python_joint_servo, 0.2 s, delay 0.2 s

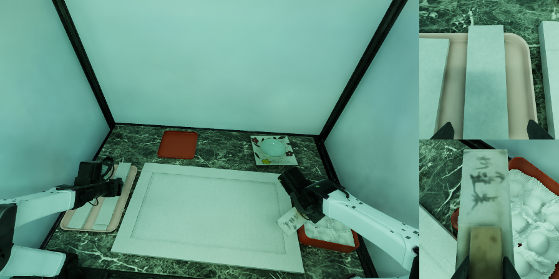R joints 32 79 52 -53 39 79, 270 -367 133, 43 -48 -77, -79 -61 -5, 29. L joints -3 78 30 -1 -4 -4, 330 392 58, 64 3 -77, 5 -100 0, 72. Camera -111 -31 817, 69 5 -72, 8 -100 1
right.servo_j([0.555, 1.374, 0.915, -0.931, 0.686, 1.377])
right.gripper.move(0.029)
left.servo_j([-0.054, 1.369, 0.522, -0.025, -0.062, -0.073])
left.gripper.move(0.072)

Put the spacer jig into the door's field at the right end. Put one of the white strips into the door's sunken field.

right.gripper.move(0.017)
left.servo_j([-0.023, 1.457, 0.479, 0.107, -0.032, -0.027])
